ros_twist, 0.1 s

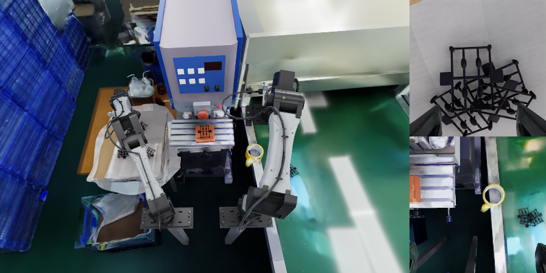R 273 -206 477, 46 0 -89, -1 -100 0, 98. L 487 391 133, 11 10 -99, 95 -30 7, 62. Camera -180 -4 1106, 52 1 -85, -1 -100 -1

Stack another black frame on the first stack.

right_twist: {linear: {x: 0.000, y: 0.000, z: 0.000}, angular: {x: 0.00, y: 0.00, z: 0.00}}
right_gripper: {position: 0.098}
left_twist: {linear: {x: -0.006, y: -0.004, z: -0.008}, angular: {x: 0.02, y: 0.03, z: 0.01}}
left_gripper: {position: 0.061}
